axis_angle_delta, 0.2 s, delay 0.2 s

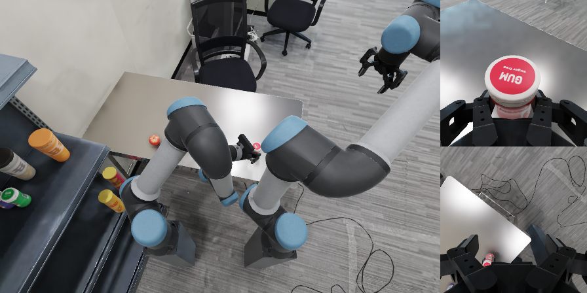R 452 -512 514, 0 0 -100, -88 -47 0, 85. L 417 -169 66, 42 -67 -62, -85 -53 0, 43. Camera -160 -2 1124, 49 1 -87, 2 -100 0

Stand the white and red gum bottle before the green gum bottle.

left position: 0.0 0.7 1.2; rotation: -0.90 -0.32 0.28 0.2; gripper: 0.3
